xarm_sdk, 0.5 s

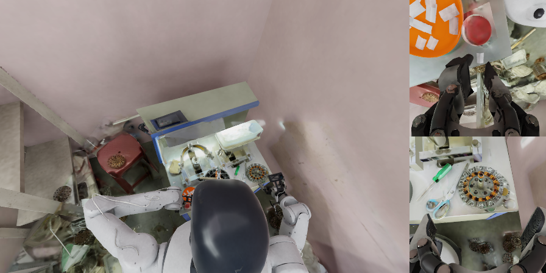R 352 -346 153, 78 21 -59, 27 -96 1, 121. L 226 180 29, 0 -1 -100, -100 -1 0, 14. Camera 71 47 1184, 48 -1 -88, 1 -100 2
right.set_servo_cartesian([352.0, -345.7, 153.0, 179.0, -53.6, 16.3])
right.set_gripper_position(850)
left.set_servo_cartesian([226.2, 180.3, 29.1, -179.9, -0.3, -89.5])
left.set_gripper_position(99)

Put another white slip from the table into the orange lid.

left.set_servo_cartesian([224.7, 179.5, 20.9, -180.0, 0.0, -89.6])
left.set_gripper_position(106)
